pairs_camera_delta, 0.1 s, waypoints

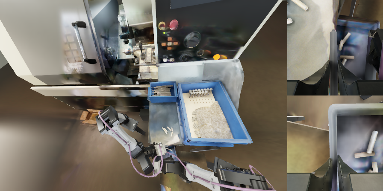R 163 491 694, -38 43 82, -16 -90 40, 7. L 122 381 675, 88 2 48, 26 82 -51, 13. Camera 805, -22 -49 -84

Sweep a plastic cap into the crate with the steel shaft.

R: position x=+0 y=-1 z=+0 rotation rx=-0.1 ry=+0.4 rz=+0.1 grip=-7 | L: position x=-8 y=-10 z=-35 rotation rx=-1.1 ry=-0.7 rz=+0.1 grip=-13
